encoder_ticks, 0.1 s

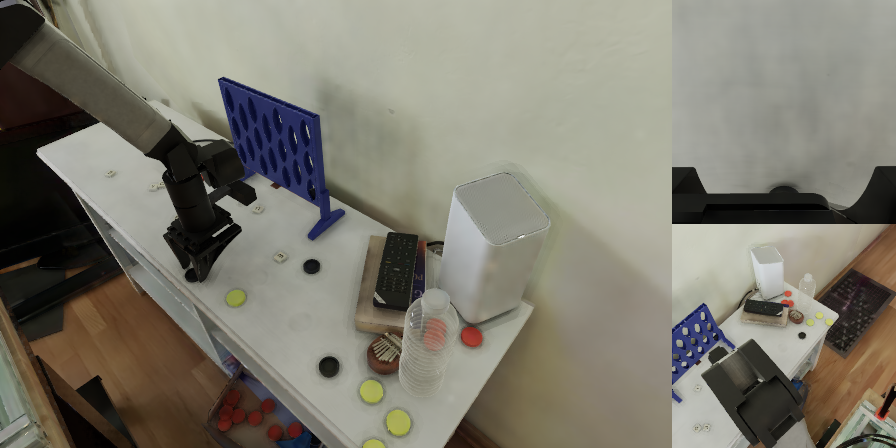R joints -7 138 77 -29 0 -12, 342 -50 17, 0 0 -100, 10 -100 0, 49. Camera 206 -599 585, 49 54 -69, 71 -70 -5
1971,3619,2930,1714,2048,1908,49

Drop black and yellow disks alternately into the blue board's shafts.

1975,3625,2922,1725,2047,1913,48
